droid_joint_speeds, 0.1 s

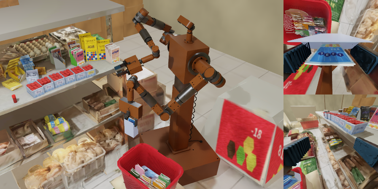R joints 30 110 -16 -90 53 95 117, 527 -3 69, 95 -8 -30, -9 -100 0, 87. L joints -134 -98 116 -94 -16 136 -69, 522 257 -176, 2 2 -100, 55 -83 0, 76. Camera 906 1538 957, -28 -78 -56, -94 34 0

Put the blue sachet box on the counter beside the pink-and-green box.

[-0.26, -0.05, -0.30, -0.56, -0.75, -0.59, 0.26, 0.00, -0.52, -0.34, -0.01, 0.69, -0.01, -0.04, -0.22, 0.20]
